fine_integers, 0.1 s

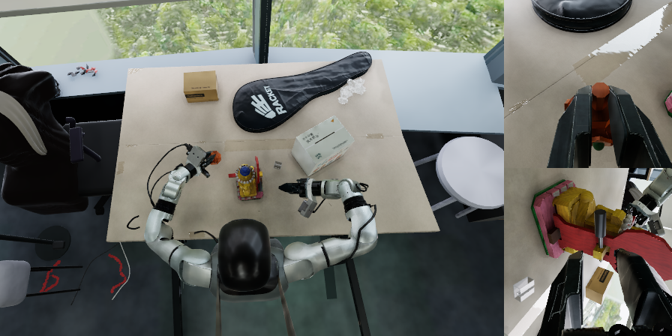R 241 -133 136, 18 85 -49, 0 50 87, 25. L 400 115 87, 65 -63 -42, -70 -72 -1, 11. Camera 3 -15 1039, 33 -2 -94, -6 -100 0
24080,-13251,13629,1293,25811,14947,2472,39966,11506,8695,21855,-8978,14009,1140

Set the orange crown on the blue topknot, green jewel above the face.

24096,-13239,13630,1271,25833,14945,2627,40015,11432,9019,21798,-9011,14069,0
